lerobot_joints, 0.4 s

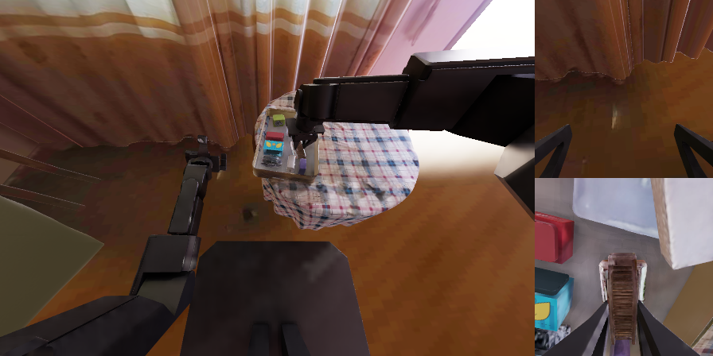R joints -78 21 97 -94 -103 -66 64, 566 -81 33, 0 0 -100, 10 -99 0, 25. L joints 7 -8 -1 87 1 1 -34, 616 265 -82, 86 8 -51, 1 -99 -14, 99. Torso joints 240. Base. Camera 219 28 418, 50 0 -87, 0 -100 0
{"right_j1.pos": -78.5, "right_j2.pos": 21.4, "right_j3.pos": 97.1, "right_j4.pos": -93.6, "right_j5.pos": -102.6, "right_j6.pos": -66.0, "right_j7.pos": 63.6, "right_grip.pos": 25, "left_j1.pos": 6.7, "left_j2.pos": -8.5, "left_j3.pos": -1.0, "left_j4.pos": 86.6, "left_j5.pos": 0.5, "left_j6.pos": 0.9, "left_j7.pos": -34.1, "left_grip.pos": 99, "t1.pos": 240.0, "forward.pos": 0.0, "left.pos": 0.0, "turn_left.pos": 0.0}

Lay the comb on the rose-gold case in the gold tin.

{"right_j1.pos": -78.5, "right_j2.pos": 21.4, "right_j3.pos": 97.1, "right_j4.pos": -93.6, "right_j5.pos": -102.6, "right_j6.pos": -65.9, "right_j7.pos": 63.6, "right_grip.pos": 40, "left_j1.pos": 6.7, "left_j2.pos": -8.5, "left_j3.pos": -1.0, "left_j4.pos": 86.6, "left_j5.pos": 0.5, "left_j6.pos": 0.9, "left_j7.pos": -34.1, "left_grip.pos": 99, "t1.pos": 240.0, "forward.pos": 0.0, "left.pos": 0.0, "turn_left.pos": 0.0}
